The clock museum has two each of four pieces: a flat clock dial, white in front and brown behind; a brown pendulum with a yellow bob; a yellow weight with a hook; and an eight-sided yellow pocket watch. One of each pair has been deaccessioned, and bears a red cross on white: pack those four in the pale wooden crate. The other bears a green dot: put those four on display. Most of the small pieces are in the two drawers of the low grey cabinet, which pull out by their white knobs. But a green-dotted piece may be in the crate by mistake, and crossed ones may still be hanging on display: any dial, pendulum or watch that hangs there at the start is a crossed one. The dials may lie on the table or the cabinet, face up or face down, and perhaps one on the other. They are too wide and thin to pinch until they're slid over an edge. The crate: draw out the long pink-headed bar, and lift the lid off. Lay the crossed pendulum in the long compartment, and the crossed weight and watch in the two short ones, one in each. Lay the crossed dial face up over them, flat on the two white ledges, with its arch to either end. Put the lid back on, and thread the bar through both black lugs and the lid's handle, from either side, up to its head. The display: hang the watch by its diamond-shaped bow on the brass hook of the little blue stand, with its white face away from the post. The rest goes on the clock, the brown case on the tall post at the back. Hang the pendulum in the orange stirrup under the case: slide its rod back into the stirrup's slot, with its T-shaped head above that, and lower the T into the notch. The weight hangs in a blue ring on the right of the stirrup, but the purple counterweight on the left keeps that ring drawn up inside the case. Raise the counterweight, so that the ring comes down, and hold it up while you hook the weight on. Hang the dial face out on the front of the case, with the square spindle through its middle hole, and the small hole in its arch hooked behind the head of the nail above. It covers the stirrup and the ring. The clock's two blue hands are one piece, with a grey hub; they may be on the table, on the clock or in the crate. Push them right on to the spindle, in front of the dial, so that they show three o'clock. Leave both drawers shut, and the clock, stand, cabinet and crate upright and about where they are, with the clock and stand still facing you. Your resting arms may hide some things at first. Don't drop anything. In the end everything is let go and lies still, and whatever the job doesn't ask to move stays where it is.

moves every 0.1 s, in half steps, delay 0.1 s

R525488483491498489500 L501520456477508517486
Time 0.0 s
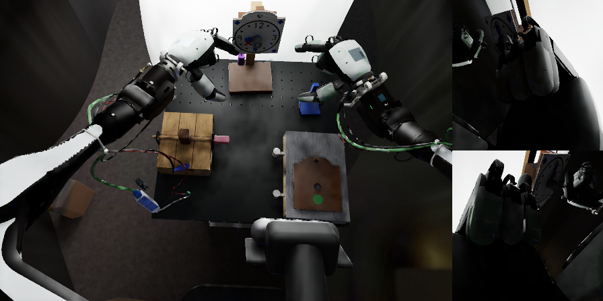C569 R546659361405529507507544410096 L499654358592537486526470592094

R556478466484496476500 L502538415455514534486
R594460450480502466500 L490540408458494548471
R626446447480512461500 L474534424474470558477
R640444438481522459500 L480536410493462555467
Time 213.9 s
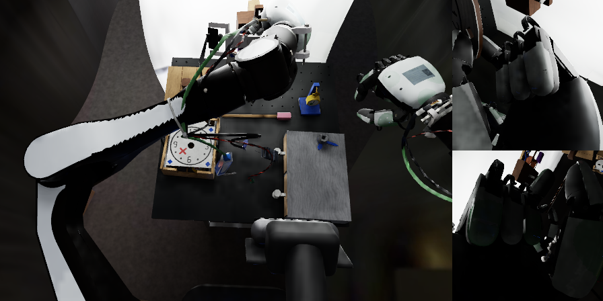C569 R573641329432571516509531405015 L517628348512599498541497591004

R627490499504558487500 L532498582499446490500
R592496501501544490500 L527498575500456494500
R544498498500524497500 L522498552500476497500
R507498499500506500500 L516500535500490500500
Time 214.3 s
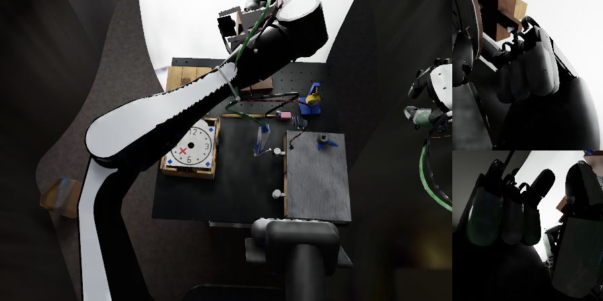C569 R596639330450576542476534409015 L520627364520598503506495600004

R496498499 L513500515
L509502506
hold
hold
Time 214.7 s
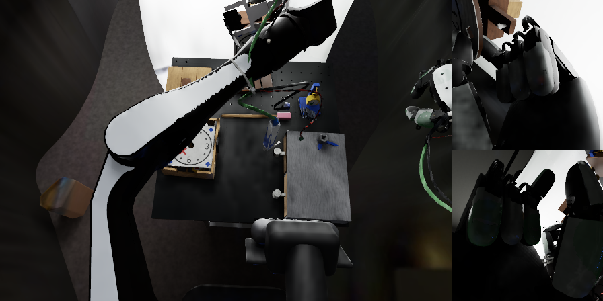C569 R596639329450576542475534409015 L522627367520598504503495600004

hold
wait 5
L500502506497498500500
L500502511
L502502516497496500500
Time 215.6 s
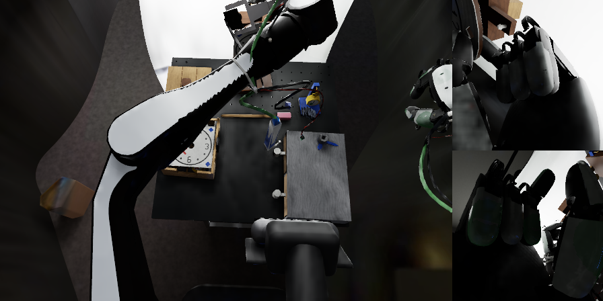C569 R596639329450576542475534409015 L522628368519598503503497600004

L503500514
L506500511
L506500511
L503500514
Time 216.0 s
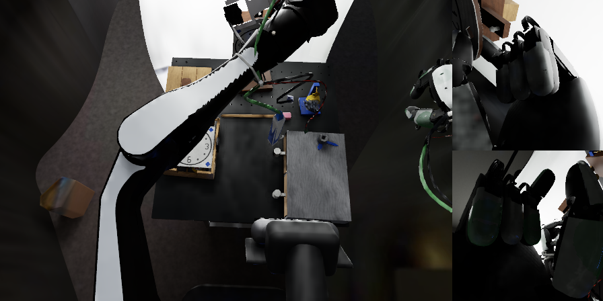C569 R596639329450576542475534409015 L522628370519598502501497600004

L501500513
L500500511
L501500510
L503500506
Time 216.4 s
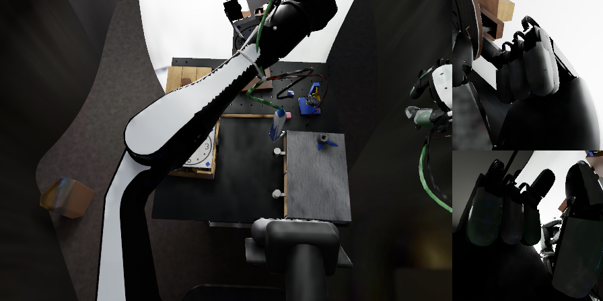C569 R596639329450576542475534409015 L521628373519598502501497600004

hold
hold
hold
hold
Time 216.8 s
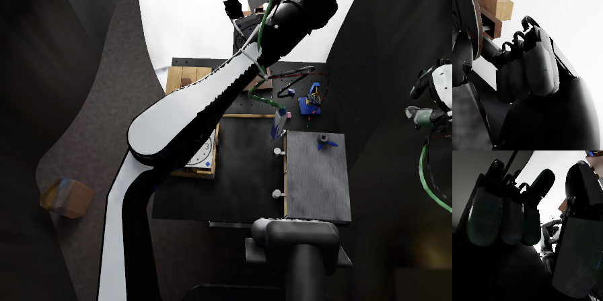C569 R596639329450576542475534409015 L522628373519598502501497600004

hold
L499498504
L496498510
L494498514
L496498516
L499498513
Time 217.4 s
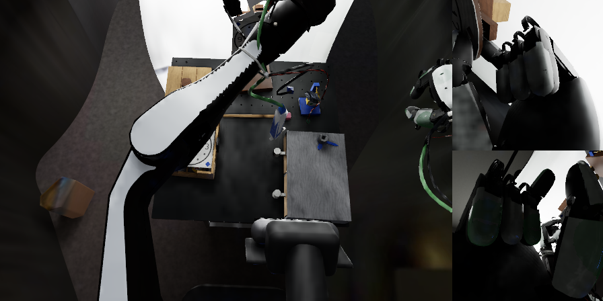C569 R596639329450576542475534409015 L521628375519598502502498600004

L500498511
L499498510
L500498506
hold
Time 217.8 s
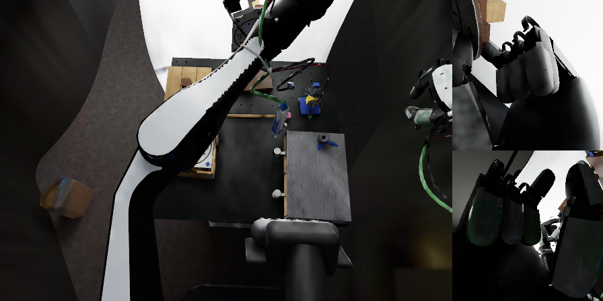C569 R596639329450576542475534409015 L521627377520598502501498600004

hold
hold
hold
R479524499493502499506 L499502501
R456548499484506499506 L499504501
